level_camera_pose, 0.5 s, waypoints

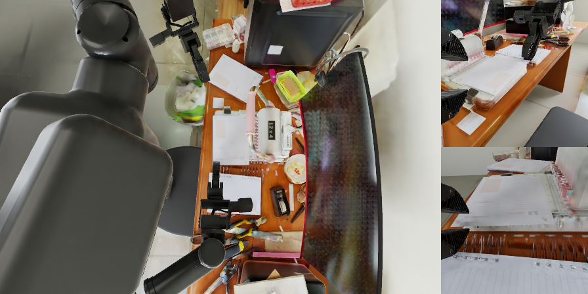R -16 876 90, 1 60 80, -2 80 -60, 20. L -59 763 406, 36 53 -76, -24 85 48, 39. Camera 925, 0 98 19, 100 0 0
R496719273501560580498580440020 L485691352536553424476585548039

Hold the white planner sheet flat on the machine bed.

R496721275501561579498579439015 L485691352536553423477585548040
